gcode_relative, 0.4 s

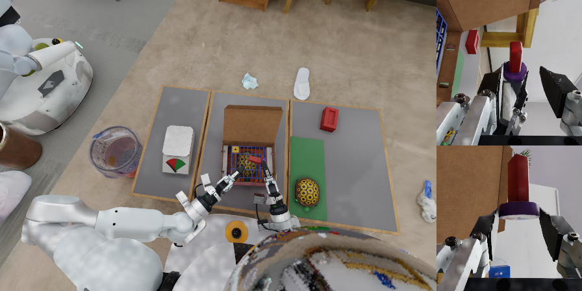R 361 -62 449, 84 41 34, -40 7 91, 38. L 325 16 452, 76 -64 0, 0 1 100, 36. Camera 129 67 1183, 36 6 -93, 14 -99 -1

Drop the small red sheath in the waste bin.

T1 G91 G1 X-3.4 Y5.5 Z0.2 A-0.2 B-1.0 C0.1 S25.0
T2 G91 G1 X-0.2 Y-0.5 Z0.1 A0.0 B0.0 C-0.2 S35.2
